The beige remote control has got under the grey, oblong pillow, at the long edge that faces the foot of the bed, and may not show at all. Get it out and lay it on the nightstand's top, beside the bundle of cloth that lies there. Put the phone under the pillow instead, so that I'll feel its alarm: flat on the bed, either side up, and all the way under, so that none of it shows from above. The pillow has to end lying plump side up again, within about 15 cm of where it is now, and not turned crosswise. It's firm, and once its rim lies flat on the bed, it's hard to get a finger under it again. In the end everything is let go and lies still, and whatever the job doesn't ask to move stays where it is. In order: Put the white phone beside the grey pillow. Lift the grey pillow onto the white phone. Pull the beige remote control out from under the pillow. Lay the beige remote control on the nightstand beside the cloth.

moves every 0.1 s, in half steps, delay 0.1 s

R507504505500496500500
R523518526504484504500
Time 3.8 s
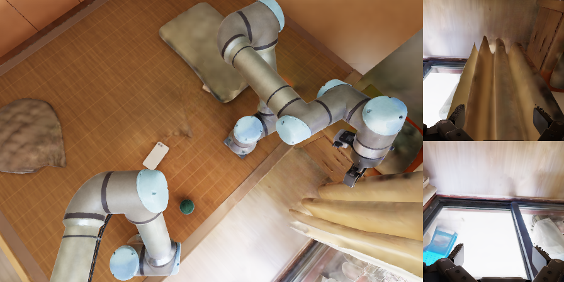C576 R478680114535588469568499574088 L619678267534588467569500572087

R546538556507468505500
R565558588511450509500
R576576619513434511500
R579586653515420515500
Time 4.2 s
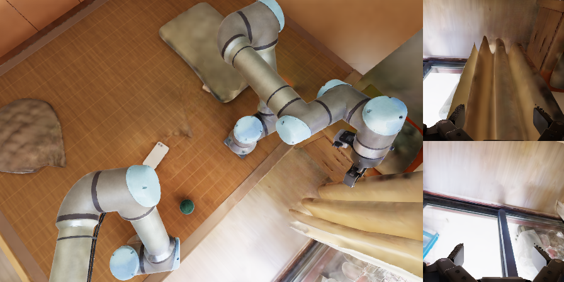C576 R488689127538591484546497589088 L619678267534588467569500572087

R572596682518410516500
R556598706518400516500
R532600722520394516500
R503598733520390516500
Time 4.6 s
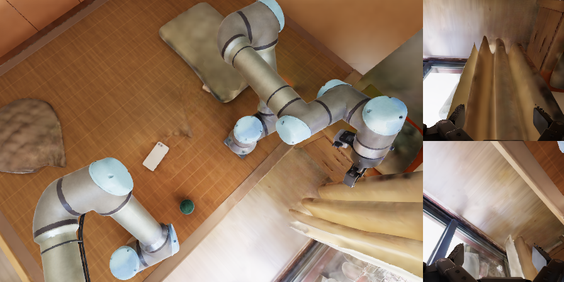C576 R499706163529595515487488599088 L619678267534588467569500572087

R472594732520390516500
R443586723521390514500
R417576703521396514500
R399566679521402514500
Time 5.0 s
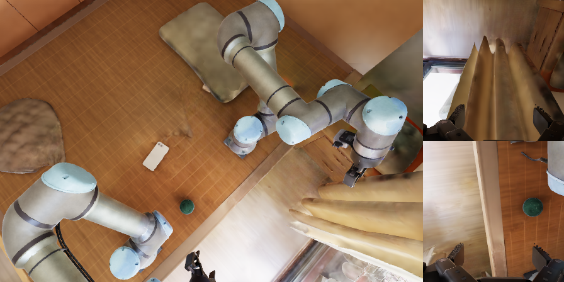C576 R491722203501592538430473566088 L619678267534588467569500572087

R390556651519410514500
R391546621517422512500
R402536592513436511500
R424526562511454509500
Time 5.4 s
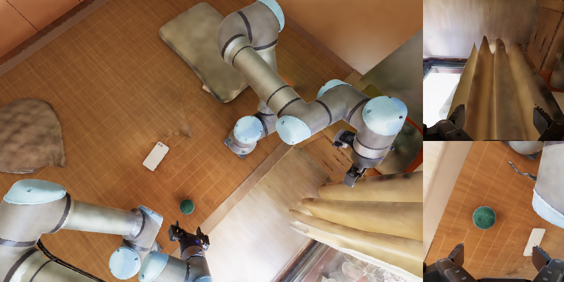C576 R472731227473587541410462521088 L619678267534588467569500572087

R451516535507470505500
R477506514504488504500
R492502505
hold
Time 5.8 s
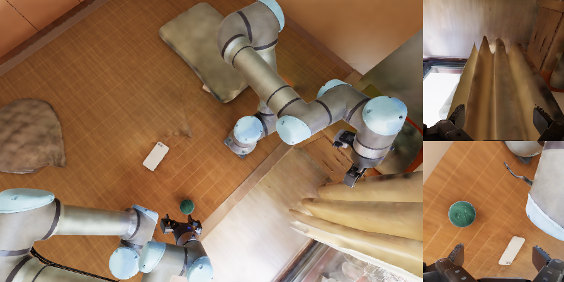C576 R465732231465585540409459508088 L619678267534588467569500572087

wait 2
R500500502500496498500
R503502506500486496500
R503504514501470492500
R506508522503454490500
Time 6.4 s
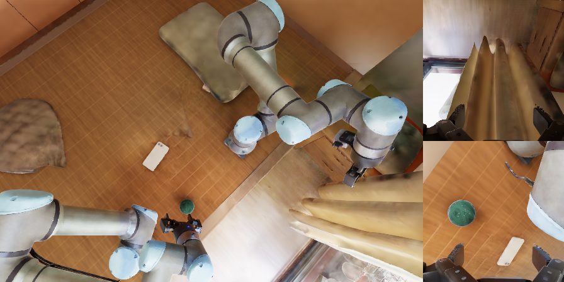C576 R466733232464585538408461502088 L619678267534588467569500572087

R507510531505438485500
R508514541506426483500
R507518554508414481500
R505524568510404483500
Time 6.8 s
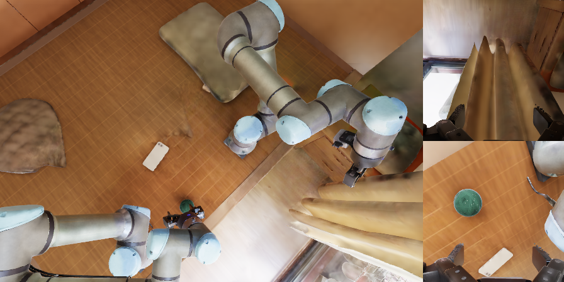C576 R467735239459588524413471461088 L619678267534588467569500572087

R500528584512396483500
R494534599515392485500
R483540610515388485500
R469546620515386487500
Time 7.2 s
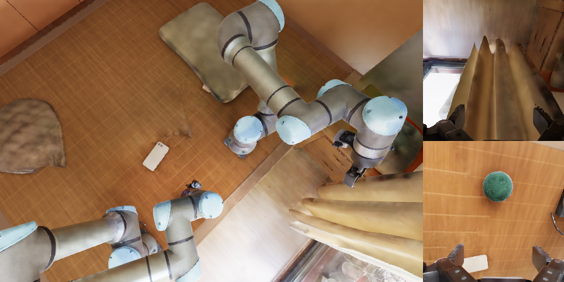C576 R466741256459591504455483412088 L619678267534588467569500572087

R454550627515384489500
R438554631517388490500
R424556628515392492500
R413556621514398495500
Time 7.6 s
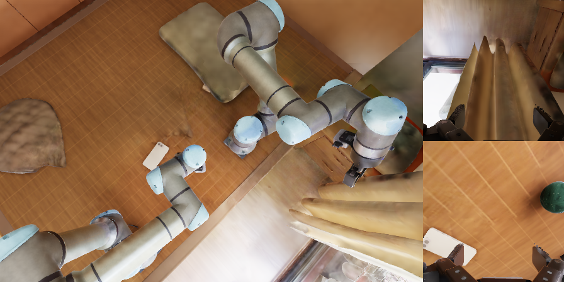C576 R454752282471594486530495405088 L619678267534588467569500572087

R406554612512404495500
R405552598510414497500
R407546581510426497500
R420538564506440499500
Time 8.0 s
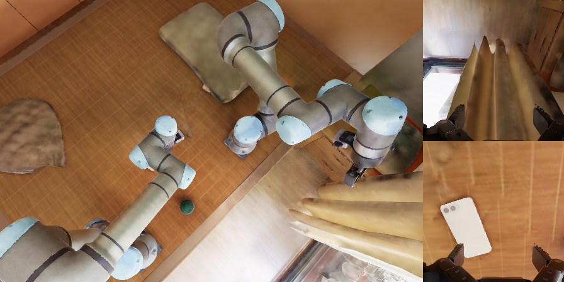C576 R439760298481596479571499429088 L619678267534588467569500572087

R436530544506454499500
R461518528502472500500
R483508512502488498500
R496502502
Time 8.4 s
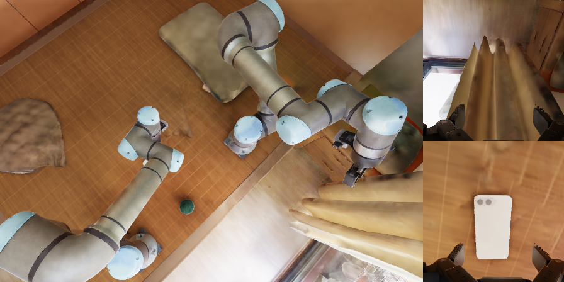C576 R430764304486597478584500446088 L619678267534588467569500572087

hold
hold
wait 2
R502506504494500505500
R503524508479500514500
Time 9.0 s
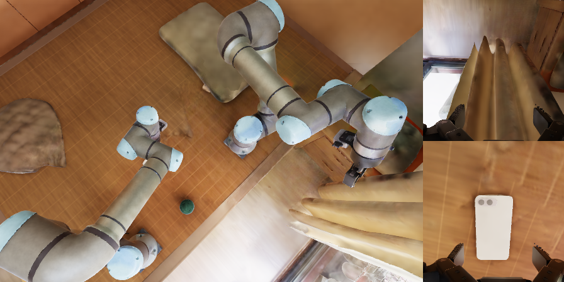C576 R430764303486596478584500446088 L619678267534588467569500572087

R503550514460500526500
R503568514447500533500
R503572512443502536500
R503562508451502533500
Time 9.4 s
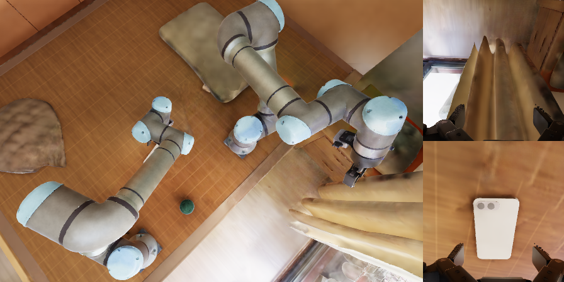C576 R431774306470582452584499446088 L619678267534588467569500572087

R500544504466502523500
R500522500483502512500
R500506500494502505500
hold
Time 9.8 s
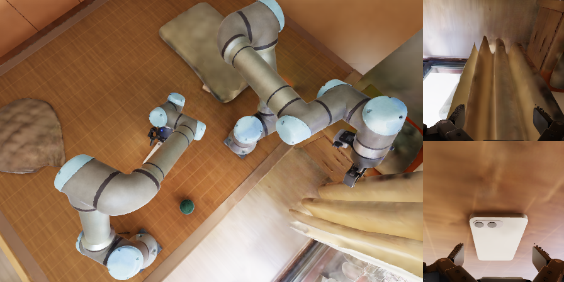C576 R431780306461571441584500445088 L619678267534588467569500572087

hold
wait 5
R500512498
R500534498
R498544498
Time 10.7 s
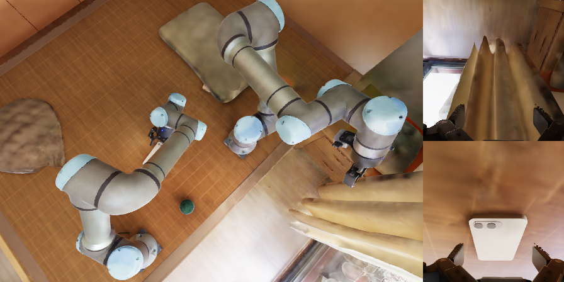C576 R431782306461570441583500445088 L619678267534588467569500572087

R498530498
R498510498
hold
hold
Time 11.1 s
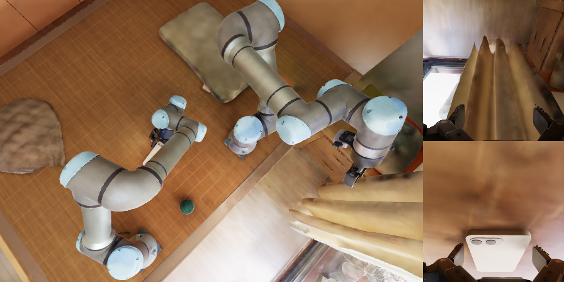C576 R431785306460570441583500445088 L619678267534588467569500572087

hold
R500500500500498498460
R500500500500498498460
R500500500500498500460
R500500500500500500460
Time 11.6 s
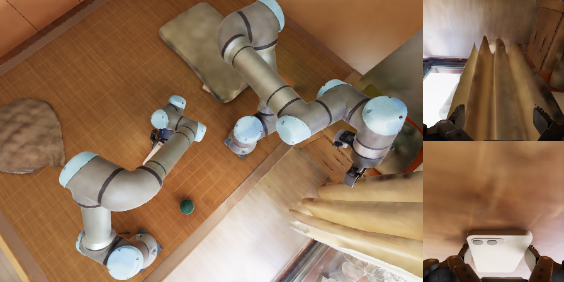C576 R430785306461571440584500445071 L619678267534588467569500572087

R500500500500500500460
R502500500500500500460
hold
hold
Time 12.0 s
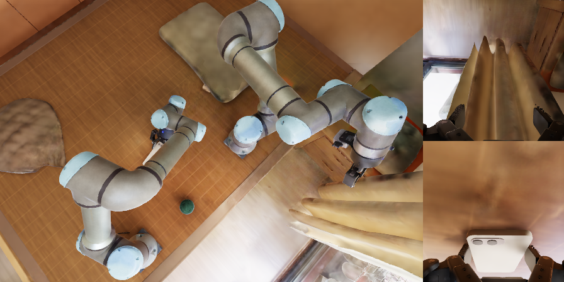C576 R430785306461570441584500445072 L619678267534588467569500572087

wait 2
R500488500
R500476500
R500464500
R500464502
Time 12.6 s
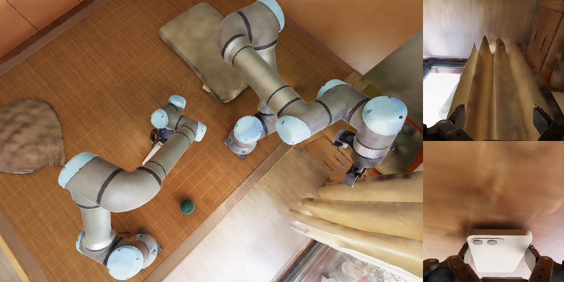C576 R430782306461570440584500445072 L619678267534588467569500572087

R500464502
R500466502
R500478500
R500490500
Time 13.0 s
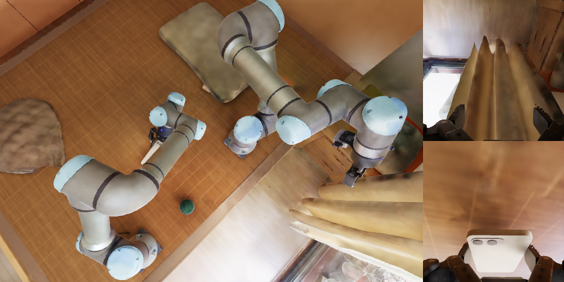C576 R431777306461570440584500445072 L619678267534588467569500572087

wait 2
R500496502500502498490
R503494506499504492490
R503492512500510484490
R506488518500514476490
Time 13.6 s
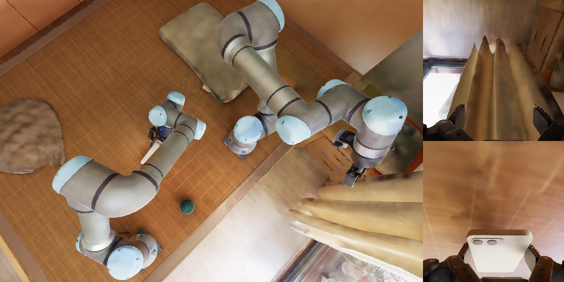C576 R431776307463572441582496443072 L619678267534588467569500572087

R506484522499518470490
R509480527499522464490
R511474533502526460490
R512470537504532455490
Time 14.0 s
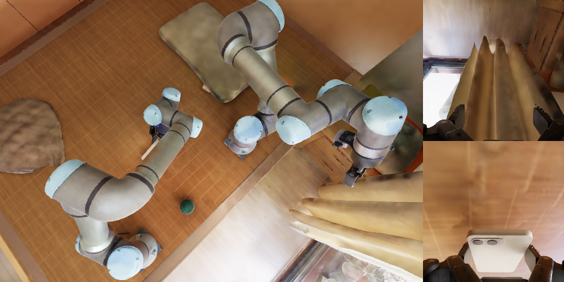C576 R433773311471579446571480433072 L619678267534588467569500572087

R512466539504536453490
R510464541506538453490
R510458543507540453490
R508454543512542455490
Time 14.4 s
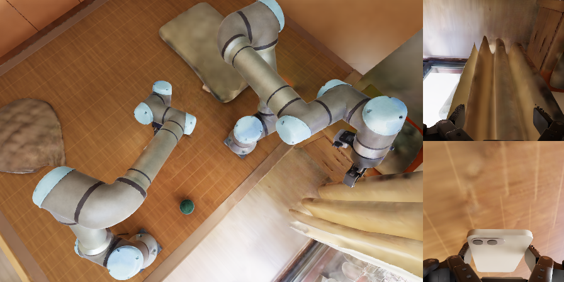C576 R435767318483587454545465418072 L619678267534588467569500572087

R506452544514544456490
R506452544516544460490
R504452540515544464490
R503452536515542468490
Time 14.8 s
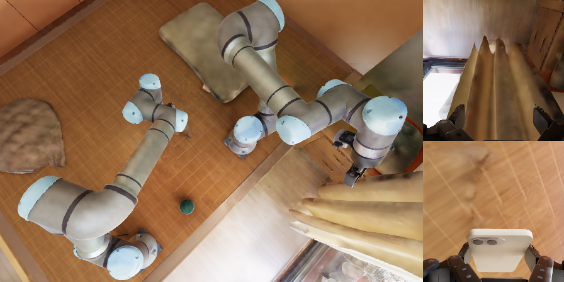C576 R436758326495593465511466407072 L619678267534588467569500572087

R503454534515538470490
R503460530516532474490
R500466524512526481490
R500474518511520487490
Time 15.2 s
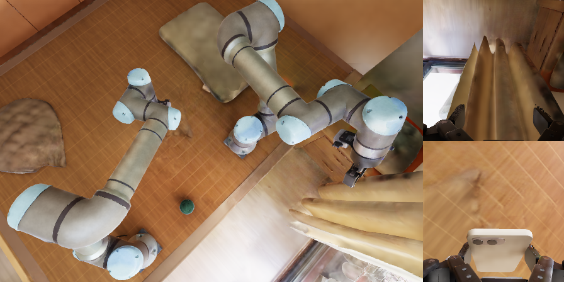C576 R437751331504596474486474404072 L619678267534588467569500572087

R499484510507512491490
R499492506504506496490
hold
hold
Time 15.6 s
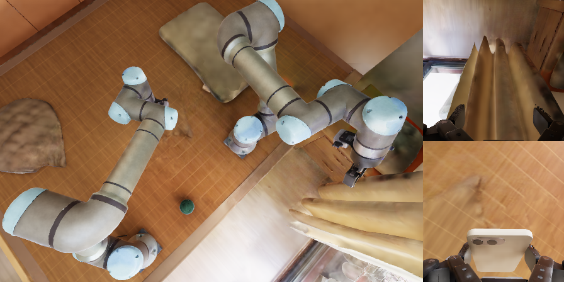C576 R437748333506597476479478405072 L619678267534588467569500572087

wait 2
L507510507502496502500
L525536530509484505500
L549576566519464510500
L567616610530446515500
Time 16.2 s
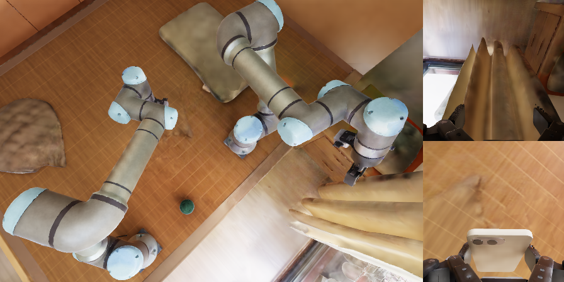C576 R436749333506597476479478405072 L622684272535590474563498578087

L573646656538430518500
L564666703544418522500
L540676743551408525500
L514614667534438517500
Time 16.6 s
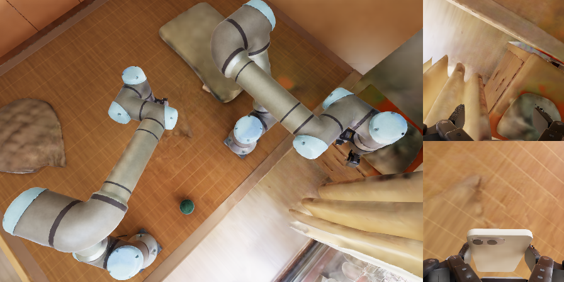C576 R436749333506597476479478405072 L634712305525596514521481596087

L486612684536434519500
L451618718542426522500
L455608697538434522500
L422594690538438522500
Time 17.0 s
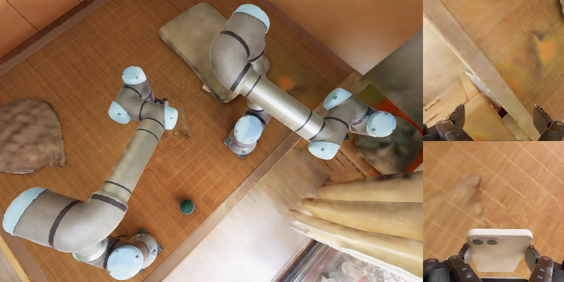C576 R436749333506597476479478405072 L628733342499590544483457589087

L381590700543434526500
L389578680539440524500
L369562657537446525500
L340554648537446529500
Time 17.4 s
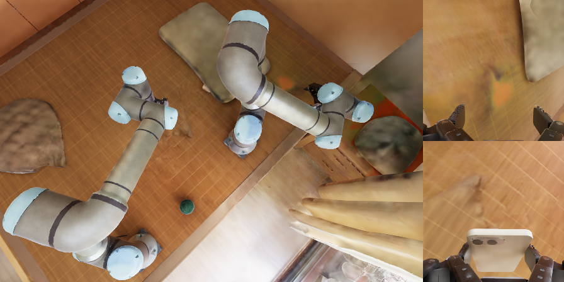C576 R436749333506597476479478405072 L611745370472578557465437569087

L352548633535452525500
L353534601529460525500
L342526588529462527500
L293530601534452535500
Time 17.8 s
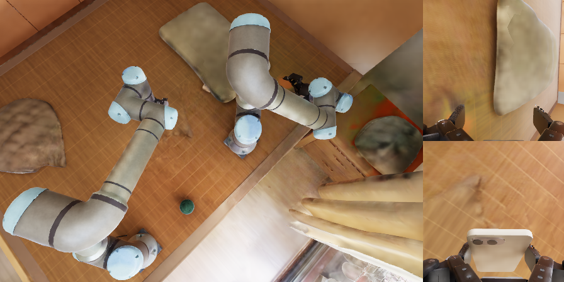C576 R436749333506597476479478405072 L580753394441556558460417540087

L325516565527462530500
L367510539518472522500
L418504520511484515500
L465502509505494508500
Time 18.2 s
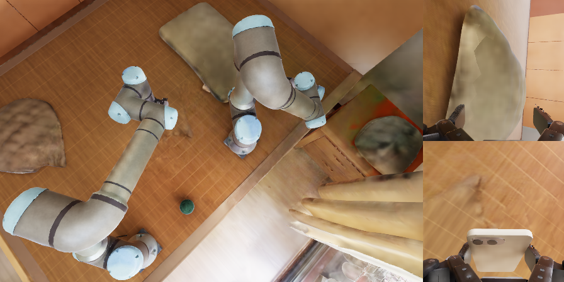C576 R436749333506597476479478405072 L554756403423538551468408521087

L490500501
hold
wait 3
L504520500
L510564495
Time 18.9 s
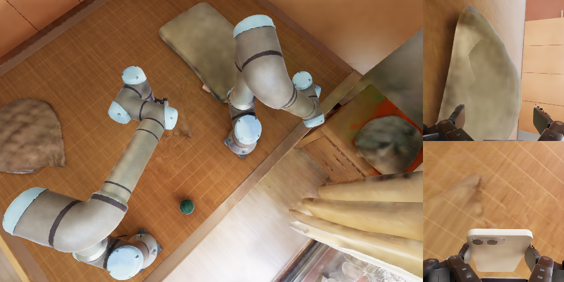C576 R436749333506597476479478405072 L553756403423537551469407521087

L509604491
L503596490
L499552494
L500514498
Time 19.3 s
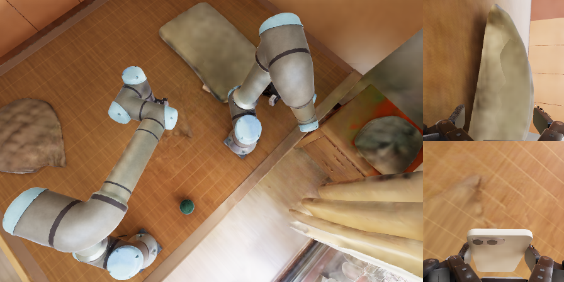C576 R436749333506597476479478405072 L554771402423537551469407521087

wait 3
L493502507
L485506511
L480508518
L480508518
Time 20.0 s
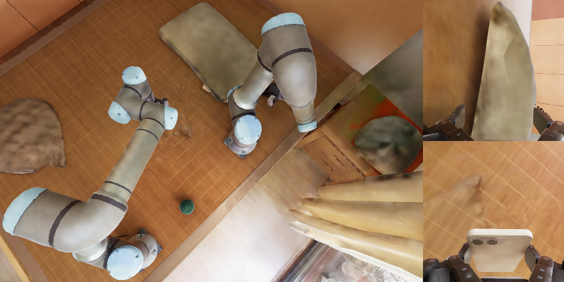C576 R436749333506597476479478405072 L552772403423537551469407520087

L478506518
L477504516
L477502514
L485500510
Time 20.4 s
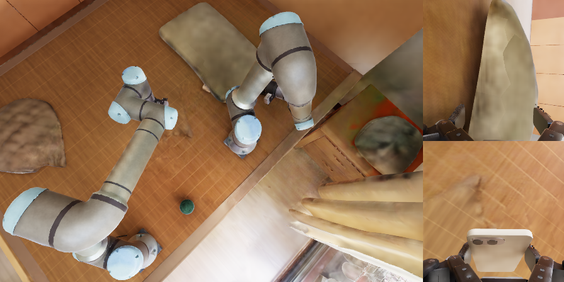C576 R436749333506597476479478405072 L549773406423537551469407521087

L487498509
L487498509
L485498511502500502500
L485498510
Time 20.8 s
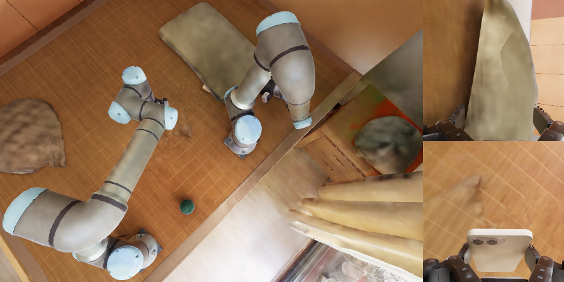C576 R436749333506597476479478405072 L546773408422537552469407520087

L489498509
L489496507502500504500
L491494507505500508500
L491494507505500510500
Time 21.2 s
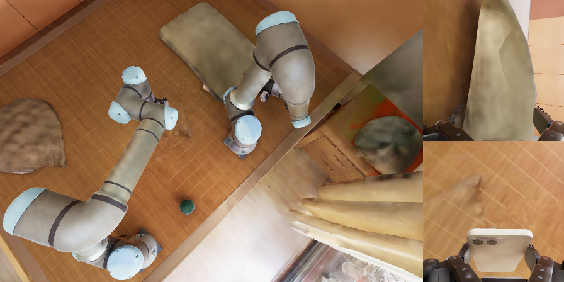C576 R436749333506597476479478405072 L544772409422534552472406518087

L493494507505500508500
L495494507503500506500
L494494505505500506500
L494496505503500506500
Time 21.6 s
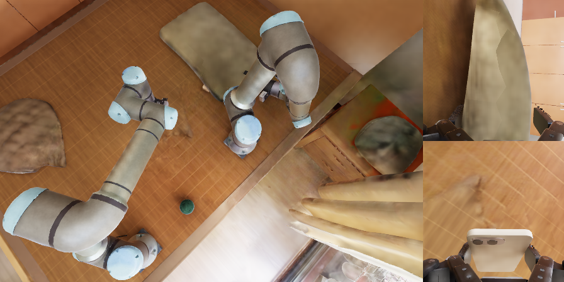C576 R436749333506597476479478405072 L543771410420529553476404516087

L491488507510500515500
L487480511516500525500
L491482509514500521460
L496492504507500509460
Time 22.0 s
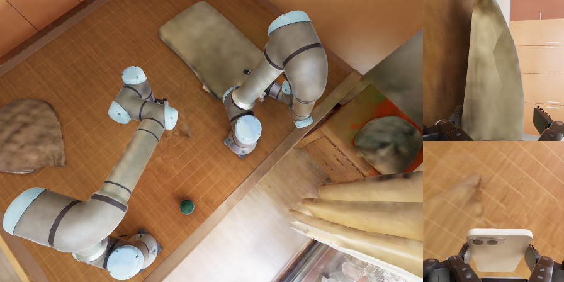C576 R436749333506597476479478405072 L541769412418515555487401508087

L500500500500500500460
L500500500500500500460
L500500500500500500460
L500500500500500500460
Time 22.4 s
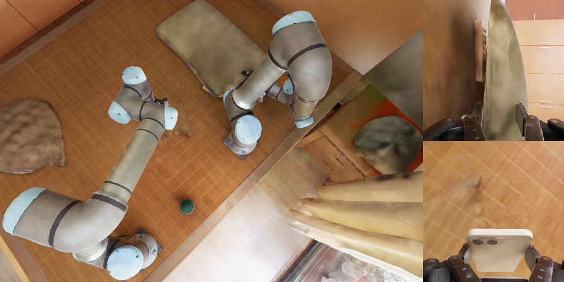C576 R436749333506597476479478405072 L541769412418515555487401508035

L500500500500500500464
L500500500500500500477
L500500500500500500480
L500500500500500500481
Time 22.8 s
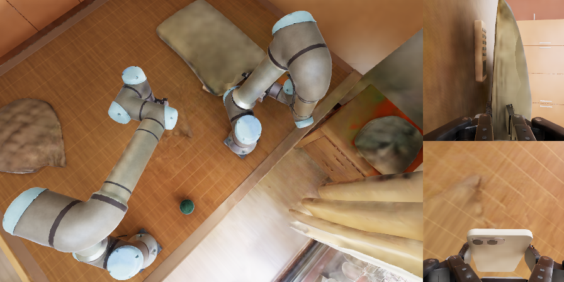C576 R436749333506597476479478405072 L540769412418515555487401508018

L500500500500500500481
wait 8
L502494504498500498490
L509476509493498495490
L514446521487498491490
L515416529481496488490
L503390534478498484490
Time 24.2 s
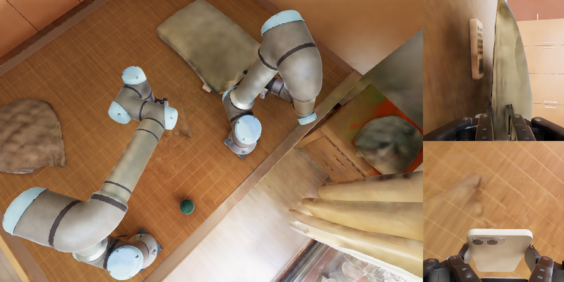C576 R436749333506597476479478405072 L542761414418523552483403515018

L487370531478500482490
L470362525482502484490
L460370518485502485490
L457394510489502489490
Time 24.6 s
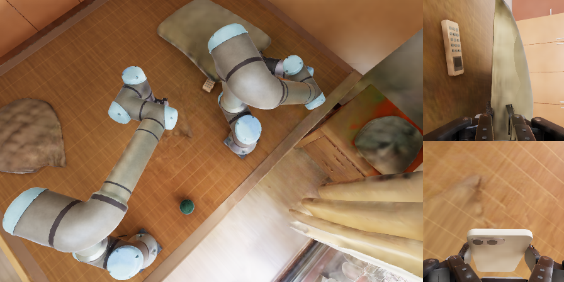C576 R436749333506597476479478405072 L538737419421537549473407527018

L466430503493502493490
L482468500
L496490500
hold
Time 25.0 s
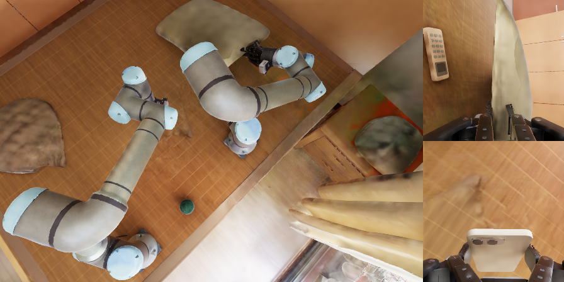C576 R436749333506597476479478405072 L534729420422541548471409530018

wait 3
L500496502
L499484510496498496490
L496468520489496493490
L491448531483496490490
L486432538481496488490
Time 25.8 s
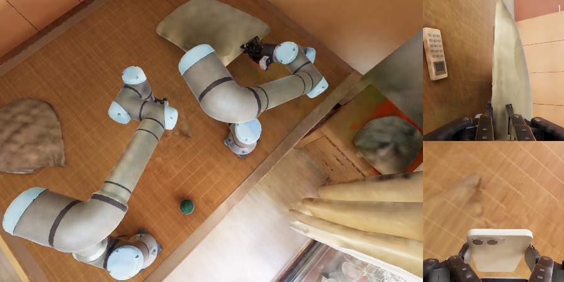C576 R436749333506597476479478405072 L534724423423546545467412534017

L476418543481498486490
L468406545482498484490
L460402544485502485490
L456400540489502487490
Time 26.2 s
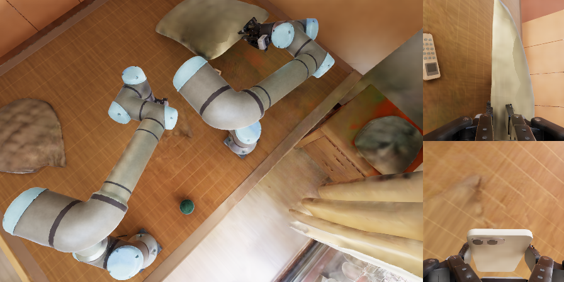C576 R436749333506597476479478405072 L528707431427557538459420543017

L455410534491504489490
L462426526495502492490
L475452514495502494490
L488478505
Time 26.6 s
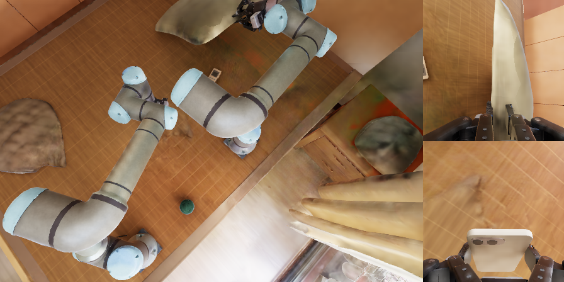C576 R436749333506597476479478405072 L522694436431562537456424547017

L496494502
hold
hold
hold
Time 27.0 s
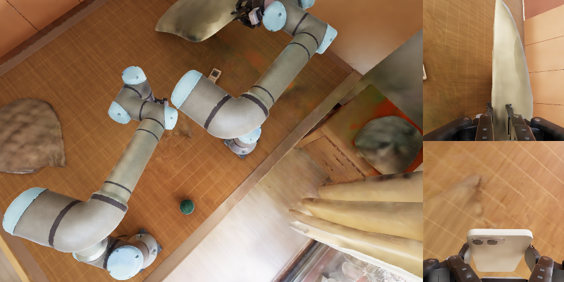C576 R436749333506597476479478405072 L521693436432563536456424548017

hold
R503502506
R508504519504506498490
R516506543508514495490
R525510568513522493490
R535514589517528490490
R540518607523536490490
